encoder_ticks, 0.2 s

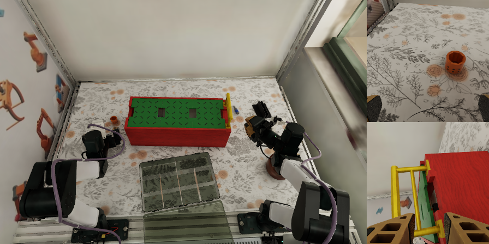R joints -15 71 24 30 -49 79, 345 -270 169, 81 55 -20, -18 -10 -98, 28. L joints 1 90 23 41 -11 -2, 386 339 65, 88 19 -43, 20 -98 -1, 93. Camera -102 16 879, 54 -3 -84, -5 -100 1
1872,2859,2325,2388,1495,2947,28,2056,3072,2310,2519,1928,2024,93

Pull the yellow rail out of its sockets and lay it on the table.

1896,2938,2353,2577,1411,3034,28,2056,3072,2310,2519,1928,2024,93
